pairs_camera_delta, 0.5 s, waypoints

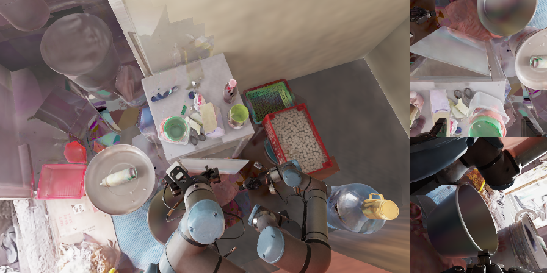R 195 277 1324, -87 41 27, -46 -49 -74, 0. L -40 118 794, -14 -20 97, -96 28 -8, 88. Camera 1705, 0 -26 -96

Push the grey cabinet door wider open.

R: position x=+54 y=-122 z=-69 rotation rx=+12.8 ry=-8.6 rz=+10.6 grip=+1
